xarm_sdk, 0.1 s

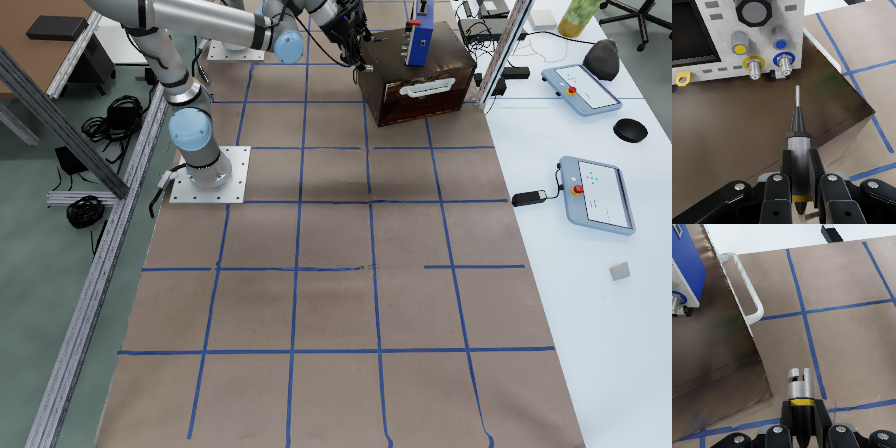R 518 -171 295, 57 -9 -82, -16 -99 1, 19. L 544 -26 296, 64 -17 -75, -28 -96 -1, 15. Camera 436 -1136 1006, 0 49 -87, 100 -1 0
right.set_servo_cartesian([517.9, -170.8, 295.2, 179.6, -35.1, -8.7])
right.set_gripper_position(184)
left.set_servo_cartesian([544.2, -26.0, 295.5, -178.9, -41.5, -17.0])
left.set_gripper_position(149)

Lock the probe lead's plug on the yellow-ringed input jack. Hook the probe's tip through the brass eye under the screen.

right.set_servo_cartesian([530.3, -154.8, 299.7, 179.6, -35.1, -8.2])
right.set_gripper_position(3)
left.set_servo_cartesian([557.7, -8.2, 299.0, -178.8, -41.9, -15.5])
left.set_gripper_position(1)
